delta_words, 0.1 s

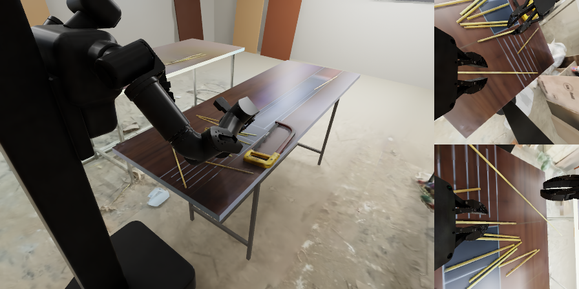R 1 662 1003, -44 81 38, 64 -1 77, 27. L -229 601 1057, 14 90 -41, -95 0 -31, 30. Camera 714, 0 56 83, 100 0 0

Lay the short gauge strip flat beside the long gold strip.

R right 9 up 4 near 31 tipnear 2 ccw 5 tipright 2 open 1 L right 0 tipaway 0 open 1
